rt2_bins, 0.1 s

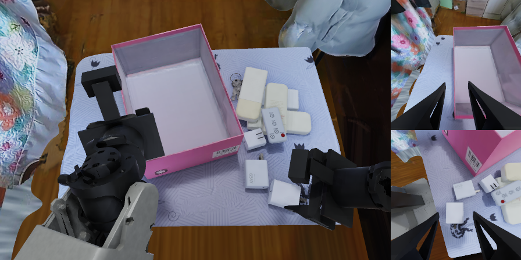R 383 -209 69, 22 47 -85, 90 -43 0, 69. L 523 65 147, 70 7 -71, 11 -99 1, 44. Base. Camera 320 -25 551, 39 -5 -92, -16 -99 -1

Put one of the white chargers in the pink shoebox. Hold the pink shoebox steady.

0 129 129 128 128 127 128 58 128 129 128 129 127 128 128 128 128 128
